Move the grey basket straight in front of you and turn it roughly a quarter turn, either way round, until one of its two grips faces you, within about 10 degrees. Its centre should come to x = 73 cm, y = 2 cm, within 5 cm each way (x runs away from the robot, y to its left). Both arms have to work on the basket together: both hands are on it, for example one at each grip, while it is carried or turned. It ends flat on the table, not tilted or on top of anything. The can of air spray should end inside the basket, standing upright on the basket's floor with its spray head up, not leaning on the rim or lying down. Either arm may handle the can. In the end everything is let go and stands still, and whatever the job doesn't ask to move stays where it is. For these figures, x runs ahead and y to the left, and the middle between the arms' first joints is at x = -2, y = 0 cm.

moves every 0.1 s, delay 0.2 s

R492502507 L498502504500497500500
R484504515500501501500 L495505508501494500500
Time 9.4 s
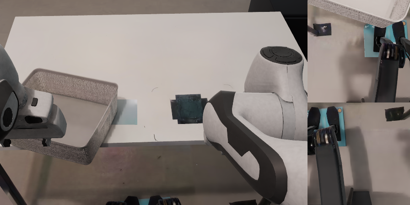C548 R555663358498600499600502498078e556575246 L429658361500600504600500503079e431576243

R471507527500502501500 L492509514501490499500
R465508533500503501500 L490511516501488499500
R458509538500503501500 L489512520501485499500
R456510540500503501500 L487513522501483499500
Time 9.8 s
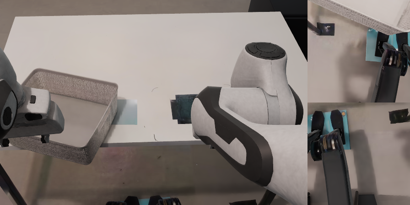C548 R543666368497600499600503495078e555572258 L426662366500600506598499519079e432574249

R456510542500503502500 L487515523501483499500
R456510542500504502500 L486516524501482499500
R456509542501504501500 L487516524502482499500
R455510542501503501500 L486516524502482499500
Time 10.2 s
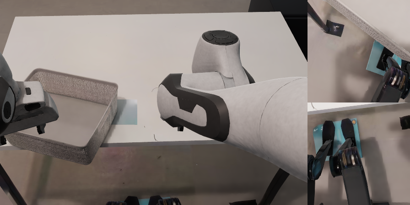C548 R527669382495600500599505490078e552570276 L420667374500600507591497542079e432571260

R455511542500503501500 L486517523502481499500
R457512542500503501500 L487517523501481499500
R456513542500503501500 L488518523501482499500
R456514541500504501500 L487518523501482499500
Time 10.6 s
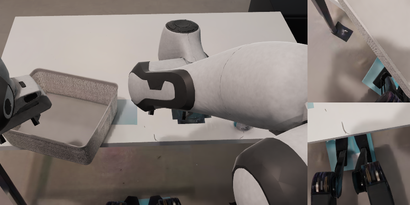C548 R508674399493600501599507486078e548573297 L414674383499600510575494565079e431569273

R456516541500504501500 L486519522502482499500
R457517541501503501500 L487519522502482499500
R457519540500503501500 L488519521502482499500
R457519541500503501500 L488519521501483499500
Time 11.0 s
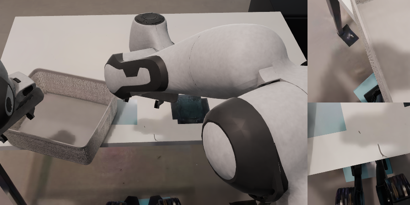C548 R487682417490599502597510480078e541583318 L408683392498599512552491585079e428570288

R461520538500503501500 L489518518501485499500
R464519535501503500500 L491516516501486499500
R472515527 L493513512501489500500
R477511522500502500500 L494510510501492500500
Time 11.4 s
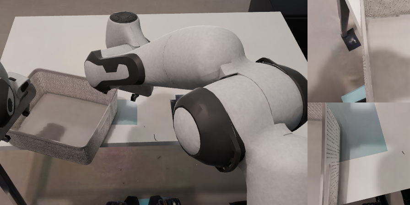C548 R471690431488599503596512476078e534596332 L403690399497599513531489594079e425573298

R490505512 L497506506501495500500
R498502504 L499502502
hold
hold
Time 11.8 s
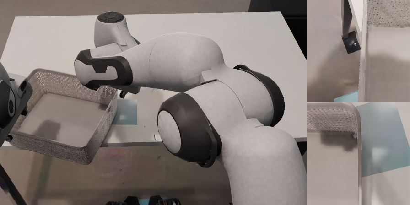C548 R466692435488599503596512474078e531602337 L402692401497599514526488596079e424574302

hold
hold
R499514506500499500465 L499513503500500500464
R499527511500500500465 L499527505500501500464
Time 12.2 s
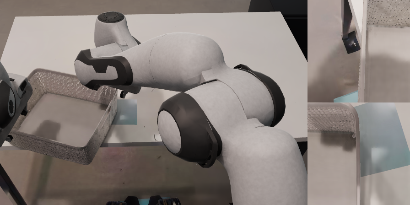C548 R466693435488599503596512475070e530604338 L402692401496599514526488596070e424575305

R499540518500500500481 L498541509500501500480
R499541519 L498542511
R499531516500500500508 L498531509500500500507
R499523513 L499523507
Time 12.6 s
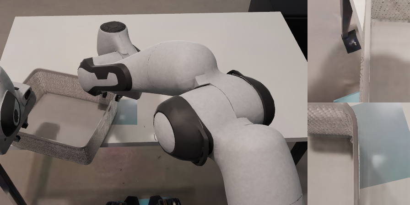C548 R466706440488599502596512475044e529611342 L401706403497599513526488596043e422578311

R499510507501500500460 L499511504500500500460
R499503503501500500460 L500504502500500500460
R499499500500500500475 L500500501500500500475
hold
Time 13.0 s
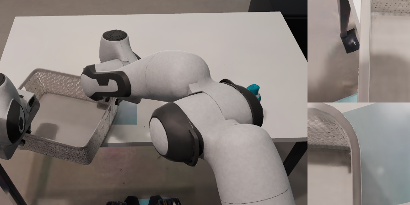C548 R466712443488599503596512475005e527618345 L401712405497599513526488596004e420582318

hold
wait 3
R501491500 L500492501
R501483499500501500496 L500484501500501500496
R511480494500506500496 L504480508500506500496
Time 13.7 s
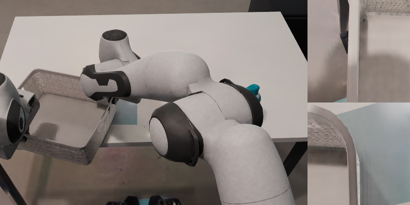C548 R466710443488599503596512474004e528615344 L401710405497599513527488596004e421581317

R521484489500511500496 L508483514500511500496
R530494484501515500496 L514494524500515500496
R532499481501518500496 L515500528500518500496
R532502479501520500496 L517503533499520499496
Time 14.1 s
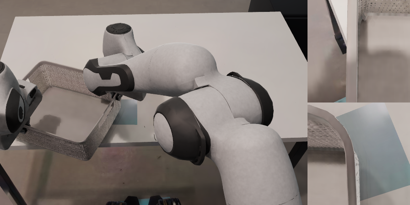C548 R474705440489599504591512460004e530608341 L404704410498599514540488591004e421581317

R530500479501520500496 L519501535499521499496
R528499480501520500496 L522500537500521499496
R526499480501520500496 L523500537500520500496
R522500481501520500496 L525501539499520500496
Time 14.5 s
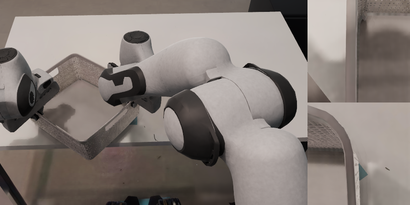C548 R487705432491599507575511435004e534598334 L412705425503599514566488574004e420586325

R520499483501520500496 L527501541499521500496
R518499485501520500496 L530500542499521499496
R516500486501520500496 L532501540500521499496
R513500488501520500496 L534500540500520500496
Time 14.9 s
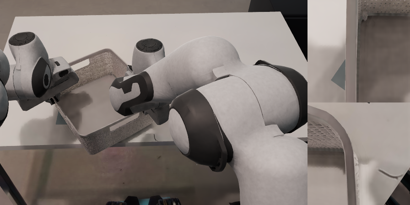C548 R497705425494599509551511415004e535592328 L423705442506599512585488551004e420595334

R511499490501520500496 L535500540499520500496
R509498492501519500496 L536500539499519500496
R507498494501518500496 L537501538499519499496
R505500497501516500496 L534502533499517499496
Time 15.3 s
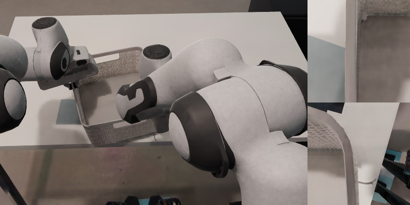C548 R503705421498599511520511403004e535589324 L438705460510599510597488520004e423610345

R504501499501514500496 L532503530499515499496
R502508501501510500496 L523509521499510500496
R500515501502506500496 L517515514499507500496
R499518502502503500496 L507517506500504500496
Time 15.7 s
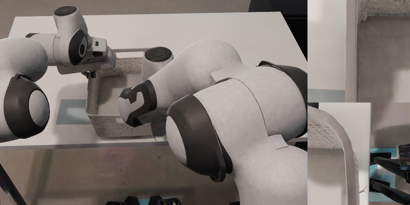C548 R505706420500599511503511401004e533588324 L449707471512599507599488503004e427622352

R498514502e486508504 L502514502
R499505502e489504500 L500505499
R498500502
R500499502
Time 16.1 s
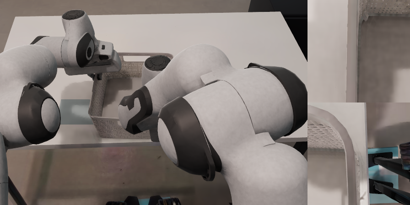C548 R505712420500599512500512401004e531591325 L451712473512599507599488499004e429629354

R500499502
R500499502
R500500502
R500500502
R499500502
R499500501
hold
R499500501500500500540 L501501499499500499540
R499499501500500500540 L501500499499500499540
R499500500500500500540 L500500500500500500540
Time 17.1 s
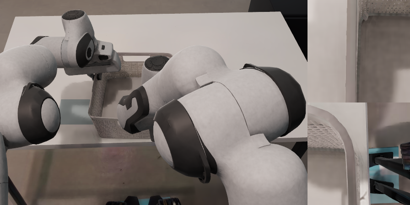C548 R505712420500599513500513401021e530591325 L451712472512599506599488499021e429629354

R502502497499500500540 L497499502501500500540
R501488497500500500528 L497487500500500500529
R500472496500500500517e499487483 L496474498500500500517
R508455493e506478472 L493457492
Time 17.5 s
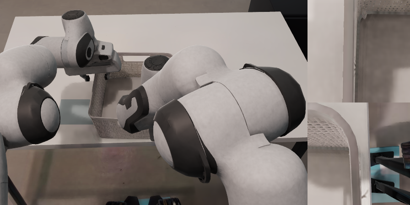C548 R505711420500599513500513401078e530589323 L451711472512599507599488499077e428626353

R513449490 L491452486
R536460492502504508500 L485462468
R553472495504508516500 L481473454499500501500
R564484496506509521500 L477482444499499502500
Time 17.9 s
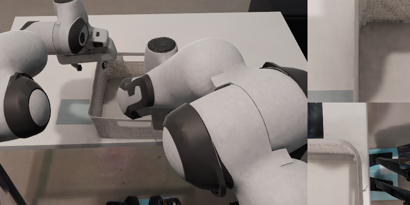C548 R514690419493599515494514401077e538581313 L446692464511599506599489499078e425610345

R558484496506509522500 L479482445499499502500
R552482496506509522500 L480482445499500502500
R555482497506508521500 L479483445499500502500
R558485499506508521500 L478483445499500502500
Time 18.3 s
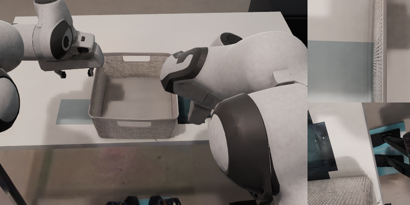C548 R541683418467591525474517405077e550576308 L437684441508600504600492500078e423590328

R557487501506509521500 L479483446
R558491505506509521500 L480482446500500502500
R558493508507509521500 L479482446499500502500
R559498511507509521500 L480482446499500502500
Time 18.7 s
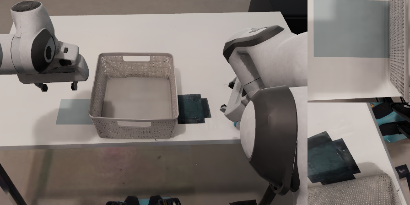C548 R563678419449578537458514410077e558576308 L429678421505600502600495500078e425578311

R559500511507509521500 L479482446499500502500
R555501513506508520500 L480484450
R552502514506508518500 L483485454499500502500
R540504513505506514500 L487488466
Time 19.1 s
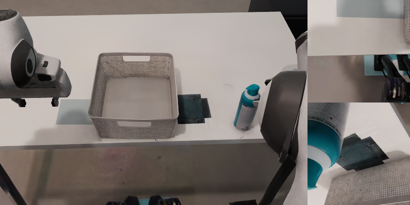C548 R591678424434553552441504420077e567582317 L420670396501600501600499500078e432571289

R530503511504505511500 L490491474
R513501507502502505500 L495495488
R502498503 L498499497
R496497501 L501500502
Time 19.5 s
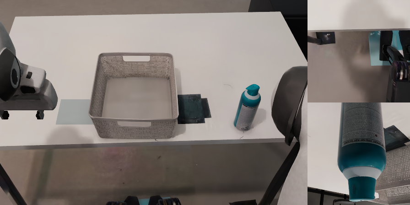C548 R602680427431543558435499424077e572587324 L417667387500600500600500500078e435569279

R498498500 L501500502
hold
hold
hold
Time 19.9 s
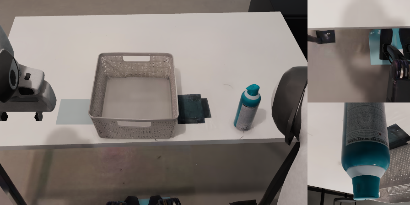C548 R601679428431543558436500423077e573587325 L417667387500600500600500500078e436569278

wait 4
R494512504
R488524507
R482538512
R480540514
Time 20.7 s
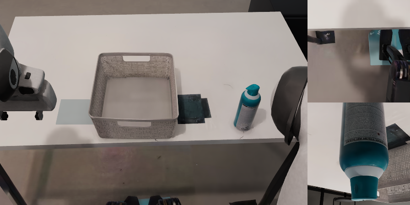C548 R598686429430543558436500423077e572590328 L417667387501600500600499500078e436569278

R482532515
R484525515
R484520517
R483520518
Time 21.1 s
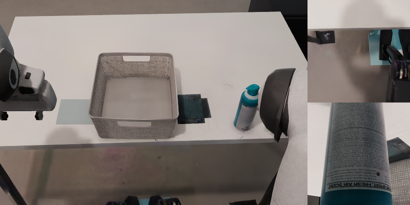C548 R590698434430543558436500423077e571596334 L417667387501600500600499500078e436569278

R485517516
R489513513
R496506507501501501495
R500502503501501501495
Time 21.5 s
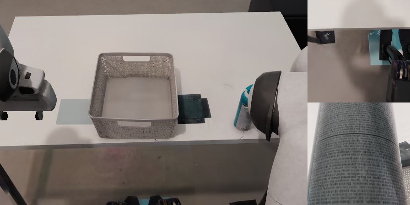C548 R584704439430543558436500423077e569599338 L417667387501600500600499500078e436569278

R501501501500500500492
R501500501500500500492
R500500501500500500492
R500500501500500500492
